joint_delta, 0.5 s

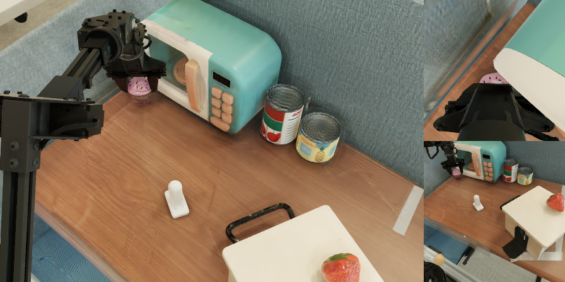R joints 34 44 -29 3 56 -12, 404 281 44, 18 17 -97, 68 -73 0, 37. Camera 60 -192 600, 47 41 -78, 66 -75 0

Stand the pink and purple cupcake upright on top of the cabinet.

R432272774486455549463
